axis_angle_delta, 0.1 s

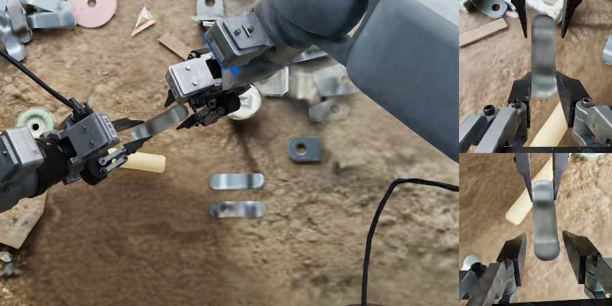R 394 -27 98, -9 64 -77, 99 13 0, 37. L 388 27 96, 10 -66 -74, -99 -15 0, 24. Camera 276 -59 767, 6 -3 -100, -34 -94 1

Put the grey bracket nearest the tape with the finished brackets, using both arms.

right position: 0.1 -0.3 0.1; rotation: -0.80 -0.09 -0.59 0.1; gripper: 3.9
left rotation: -0.86 -0.31 -0.41 0.1; gripper: 0.0
